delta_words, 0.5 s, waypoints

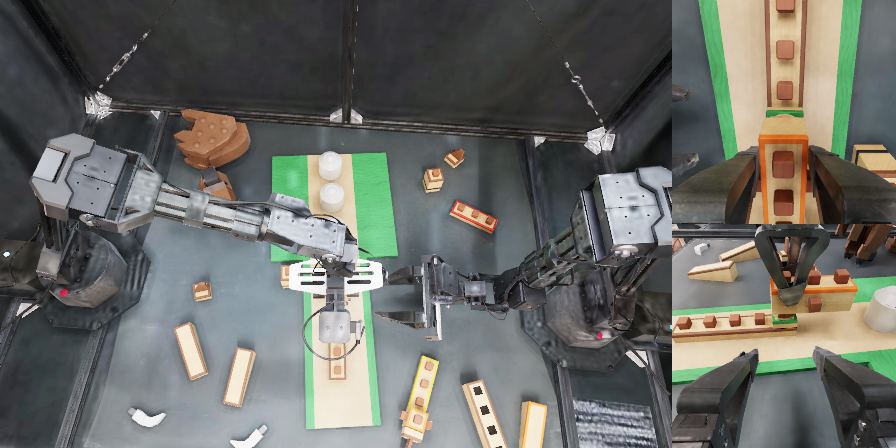R 94 817 244, -96 27 4, 5 0 100, 48. L 11 797 252, 2 100 0, -100 2 -2, 31. Camera 867, 1 90 44, 100 -1 0

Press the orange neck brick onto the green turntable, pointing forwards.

R tipaway 0 open 1 L left 3 up 1 near 2 tipleft 1 close 31
